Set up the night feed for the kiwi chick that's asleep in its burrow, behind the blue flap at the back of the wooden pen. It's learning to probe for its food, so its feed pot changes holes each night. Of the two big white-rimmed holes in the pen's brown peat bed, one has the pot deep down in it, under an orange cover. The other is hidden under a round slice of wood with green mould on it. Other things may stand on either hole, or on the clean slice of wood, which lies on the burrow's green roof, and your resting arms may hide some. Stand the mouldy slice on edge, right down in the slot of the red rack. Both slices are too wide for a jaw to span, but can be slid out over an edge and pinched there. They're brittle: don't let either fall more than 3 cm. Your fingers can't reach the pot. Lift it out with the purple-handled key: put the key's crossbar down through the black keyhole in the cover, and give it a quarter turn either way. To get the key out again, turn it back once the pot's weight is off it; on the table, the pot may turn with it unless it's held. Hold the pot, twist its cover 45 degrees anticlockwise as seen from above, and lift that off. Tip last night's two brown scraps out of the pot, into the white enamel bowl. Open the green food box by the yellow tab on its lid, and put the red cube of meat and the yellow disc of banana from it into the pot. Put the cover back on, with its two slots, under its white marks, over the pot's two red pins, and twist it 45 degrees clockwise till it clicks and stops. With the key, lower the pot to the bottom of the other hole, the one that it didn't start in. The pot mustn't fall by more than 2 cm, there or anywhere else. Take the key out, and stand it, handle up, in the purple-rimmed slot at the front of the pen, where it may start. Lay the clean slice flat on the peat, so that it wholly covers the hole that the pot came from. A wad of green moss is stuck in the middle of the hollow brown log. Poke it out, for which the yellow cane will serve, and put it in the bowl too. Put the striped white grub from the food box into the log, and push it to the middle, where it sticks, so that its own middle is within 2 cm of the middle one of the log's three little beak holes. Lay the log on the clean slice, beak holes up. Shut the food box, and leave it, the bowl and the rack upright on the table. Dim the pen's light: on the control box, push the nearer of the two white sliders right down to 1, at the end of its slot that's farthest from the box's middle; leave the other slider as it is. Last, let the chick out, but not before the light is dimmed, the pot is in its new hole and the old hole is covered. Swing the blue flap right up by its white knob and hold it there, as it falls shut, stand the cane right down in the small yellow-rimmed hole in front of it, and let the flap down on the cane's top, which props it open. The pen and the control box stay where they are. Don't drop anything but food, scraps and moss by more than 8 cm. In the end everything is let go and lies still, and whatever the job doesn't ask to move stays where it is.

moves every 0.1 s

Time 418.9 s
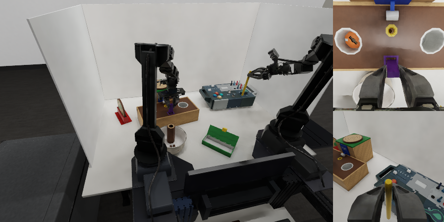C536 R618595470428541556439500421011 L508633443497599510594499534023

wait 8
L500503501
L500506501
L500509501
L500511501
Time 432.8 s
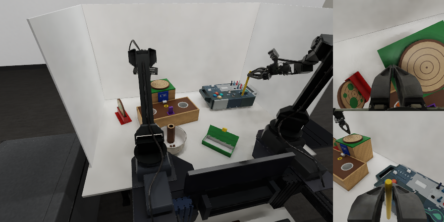C536 R618595470428541556439500421011 L471619494502594534600501492000

L501511497
L502514497497500500500
L502517497496500500500
L502518497495500501500
L503517497495500501500
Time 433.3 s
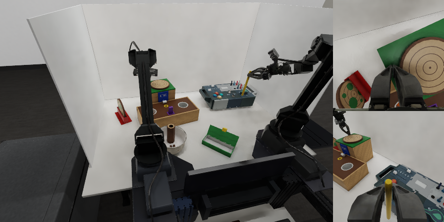C536 R618595470428541556439500421011 L470622493501595531600501492000

L504512498497500500500
L504506501
L503507500
L503507500
L504507500
L504507500
L504507500
L504507500
L503507500
L503506500
L503506500
L503506500
L503506499
L503506499
L503506499
L503506499
L503506499
L503506499
L504503500499501500500
L505501501500501500500
L505501501
L505501500
L505501500
L505501500
L505501500
L505501500
L504501500
L505501500
L505501500
L505501500
L504501500
L504501500
L504501500
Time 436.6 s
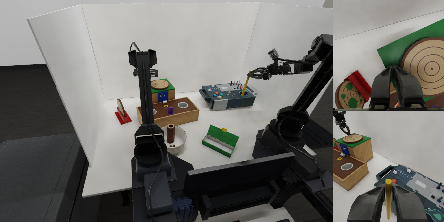C536 R618595470428541556439500421011 L471622494501595531600501492000

L504502499
L503501499
L503501499
L503501499
L503501499
L503501499
L503502499
L503501500
L503501500
L502502499
L502501499
L502500500
L502501500
L502500500
L502500500
L502500500
L502502499
L502501499
L502502499
L502500500
hold
L502501499
L507501499
L513500499
L517500497
L519499497
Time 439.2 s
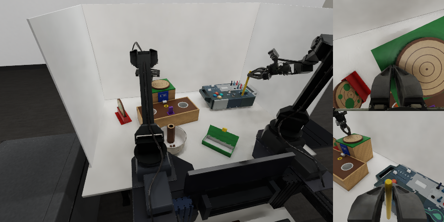C536 R618595470428541556439500421011 L474622494501595531600502492000

L518499497
L518499496
L517499496
L517498496
